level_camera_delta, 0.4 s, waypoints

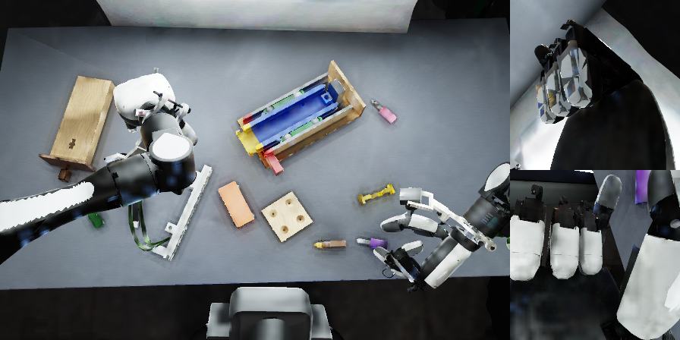R 231 821 111, -45 85 29, 32 -15 94, 31, tips 38 100 69, 40 45 76, 25 72 4, 39 72 -9, 55 69 -26. L -172 737 315, 44 85 27, -50 -1 86, 74, tips 24 -120 73, 30 -23 76, 17 -69 6, 32 -69 -7, 46 -70 -20. Camera 867, -2 96 29, 100 2 0

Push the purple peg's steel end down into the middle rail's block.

R505504495500498500499t500500500i500501500 L497500501500499500505t500501500i500500500
